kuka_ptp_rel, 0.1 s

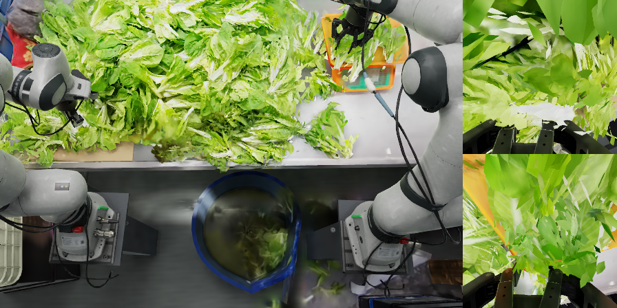R joints 10 27 -4 -99 10 111 21, 581 -374 153, -27 10 -96, -33 -94 0, 43. L joints 6 1 6 -160 25 150 31, 314 565 51, -20 18 -96, -68 -73 0, 32. Camera -152 -13 1193, 31 1 -95, 3 -100 0

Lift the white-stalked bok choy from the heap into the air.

R: PTP_REL {A1 0.16, A2 -0.63, A3 0.05, A4 0.57, A5 -0.06, A6 -1.16, A7 0.41}
R: GRIP(42.1)
L: PTP_REL {A1 -0.01, A2 -0.04, A3 -0.01, A4 0.03, A5 -0.13, A6 -0.15, A7 0.16}
L: GRIP(30.3)
